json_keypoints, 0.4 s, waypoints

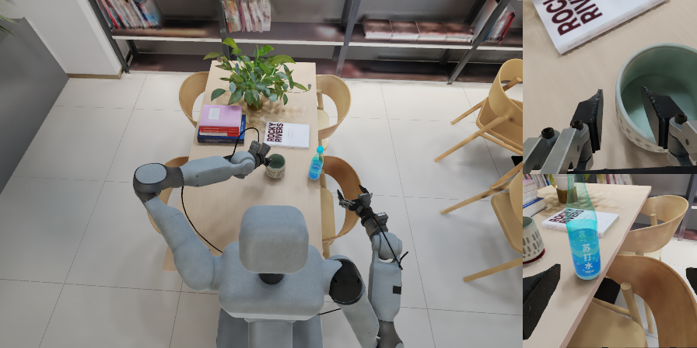R 419 -325 166, 92 28 -27, 28 -96 -2, 100. L 609 26 98, 58 -31 -75, -50 -87 -3, 32. Camera -186 9 1271, 51 3 -86, 4 -100 -2
{"right": {"points": [308.2, -358.6, 198.2, 401.7, -267.5, 167.0, 435.9, -382.9, 164.4]}, "left": {"points": [539.0, 62.7, 188.5, 595.8, 3.5, 97.1, 621.6, 48.3, 98.9]}}

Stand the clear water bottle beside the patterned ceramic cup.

{"left": {"points": [483.1, 7.0, 192.7, 519.0, -98.4, 123.4, 591.6, -21.2, 124.7]}}
